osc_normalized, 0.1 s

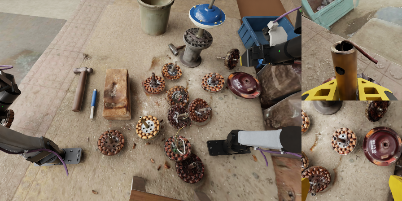R 275 -443 320, 48 -1 -88, 2 -100 2, 93. L 146 667 146, -50 75 -44, 87 47 -18, 16. Camera -82 -3 716, 45 -4 -89, -6 -100 2

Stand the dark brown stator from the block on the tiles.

[0.000, 0.000, 0.000, 0.000, 0.000, 0.000, -1.00, -0.001, 0.000, -0.062, 0.000, 0.000, 0.000, 1.00]
